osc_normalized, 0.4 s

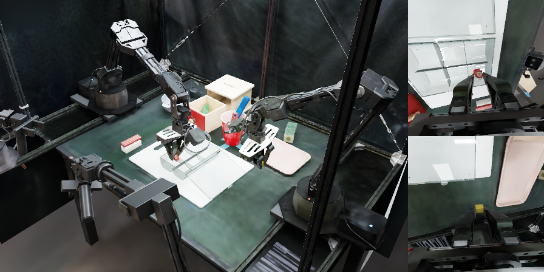R 17 -272 84, 17 0 -98, 98 -2 17, 19. L -109 -3 50, -17 0 -99, -99 3 17, 21. Camera -838 -773 891, 61 54 -58, 66 -75 0

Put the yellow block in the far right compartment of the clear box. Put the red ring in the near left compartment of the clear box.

[0.000, -0.005, -0.001, 0.000, 0.000, 0.000, 1.00, -0.012, 0.001, -0.093, 0.000, 0.000, 0.000, 1.00]
